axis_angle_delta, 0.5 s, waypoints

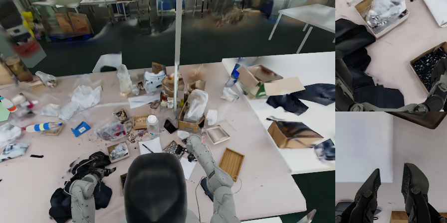R 532 -245 23, 0 0 -100, 86 -51 0, 33. L 453 350 190, 77 -20 -61, -27 -96 -2, 120. Camera -62 -44 1230, 68 -3 -73, -8 -100 -3

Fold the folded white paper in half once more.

right position: 0.0 0.1 -1.2; rotation: -0.12 0.04 0.99 1.0; gripper: 3.2
